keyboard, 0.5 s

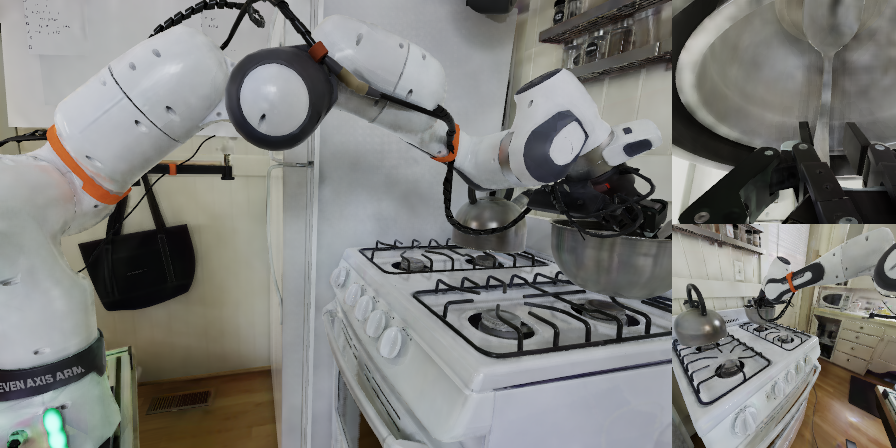R 545 105 575, 69 72 10, -15 0 99, 29. Camera 232, 1 17 99, 100 -3 0

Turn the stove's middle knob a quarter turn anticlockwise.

> a65 r73 s12 e2 l1 x1
